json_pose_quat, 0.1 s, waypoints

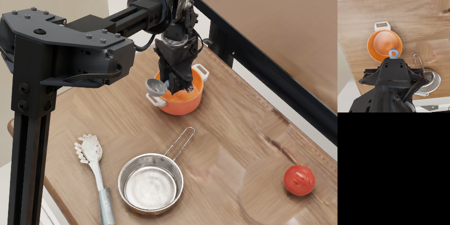R 339 172 76, -2 -2 -100, -14 -99 3, 19. Camera 45 -179 617, 37 46 -81, 78 -63 0
{"arm": {"position": [0.339, 0.172, 0.076], "rotation": [0.012, 0.997, -0.071, -0.012], "gripper": 0.019}}

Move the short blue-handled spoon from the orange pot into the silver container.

{"arm": {"position": [0.292, 0.127, 0.088], "rotation": [0.003, 0.996, -0.087, 0.003], "gripper": 0.000}}
